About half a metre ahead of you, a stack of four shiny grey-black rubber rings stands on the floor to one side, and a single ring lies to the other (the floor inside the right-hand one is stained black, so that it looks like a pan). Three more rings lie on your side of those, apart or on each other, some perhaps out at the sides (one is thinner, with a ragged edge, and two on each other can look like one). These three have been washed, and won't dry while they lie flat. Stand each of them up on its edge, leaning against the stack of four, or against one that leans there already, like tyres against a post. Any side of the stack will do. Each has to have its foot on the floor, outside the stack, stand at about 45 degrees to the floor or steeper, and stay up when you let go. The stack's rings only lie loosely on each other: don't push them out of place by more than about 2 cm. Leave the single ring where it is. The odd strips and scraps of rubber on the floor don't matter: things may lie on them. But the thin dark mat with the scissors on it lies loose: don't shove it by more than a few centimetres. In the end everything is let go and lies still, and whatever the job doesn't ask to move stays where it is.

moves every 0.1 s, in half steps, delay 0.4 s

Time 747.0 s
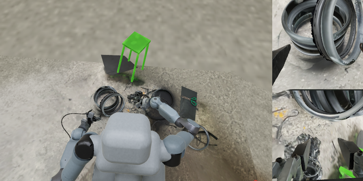C565 R515831366438571533457433561047e608740277 L421808336527560575594501466102e401724197

R734536387481506468500e538458433
R766512350476498463500e543442425
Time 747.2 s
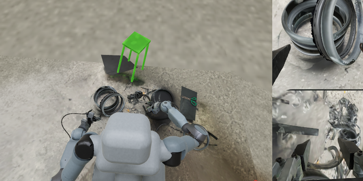C565 R544842357448580531452443567047e617736263 L421808336527560575594501466102e401724197

R723510383479502467500e534450446
R677486402482502474500e525456462
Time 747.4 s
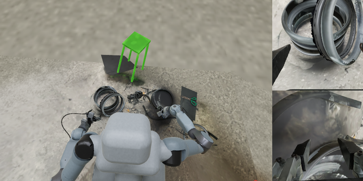C565 R581852343465590525447459574047e621733255 L421808336527560575594501466102e401724197

R681470387480496475500e524450458
R707462383479498467500e527442462
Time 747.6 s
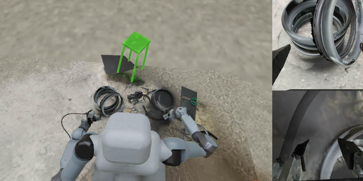C565 R606853328476596517441472575047e625728248 L421808336527560575594501466102e401724197

R614472436487500482500e513468482
R533490475495500495500e503490493
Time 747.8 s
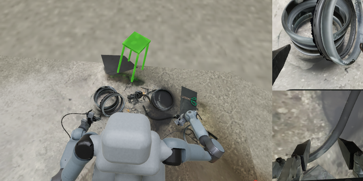C565 R618853322482598513440479577047e628723244 L421808336527560575594501466102e401724197

R505498493
hold
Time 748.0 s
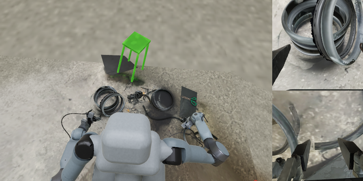C565 R639849310493600505437491577047e630718240 L421808336527560575594501466102e401724197

hold
hold
